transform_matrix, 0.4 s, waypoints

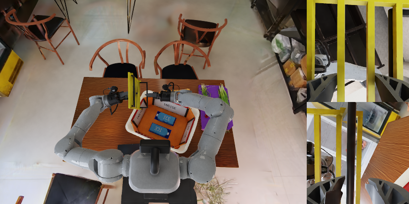R 482 65 226, 14 98 -14, 40 -18 -90, 32. L 426 137 353, 18 -94 29, -40 20 89, 43. Camera -129 -13 1305, 46 3 -89, 4 -100 -2
right matrix: 0.905 0.403 0.135 0.482 -0.066 -0.182 0.981 0.065 0.420 -0.897 -0.138 0.226; gripper: 0.032
left matrix: 0.899 -0.401 0.177 0.426 0.274 0.198 -0.941 0.137 0.342 0.895 0.288 0.353; gripper: 0.043

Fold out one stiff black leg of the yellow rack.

right matrix: 0.905 0.405 0.135 0.480 -0.066 -0.180 0.981 0.053 0.421 -0.897 -0.136 0.229
left matrix: 0.900 -0.398 0.178 0.427 0.273 0.194 -0.942 0.136 0.341 0.897 0.283 0.351; gripper: 0.030
